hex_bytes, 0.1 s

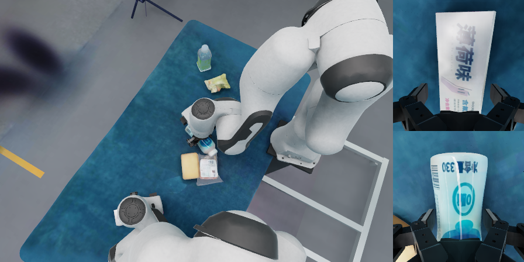R 24 954 267, 0 100 0, 79 0 62, 65. L -228 949 -35, -19 98 -4, 24 0 -97, 85. Camera 989, 0 95 30, 100 0 0

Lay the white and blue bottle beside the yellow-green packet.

7FC7FF7F3800800800B4C7E580176E7FC842801011
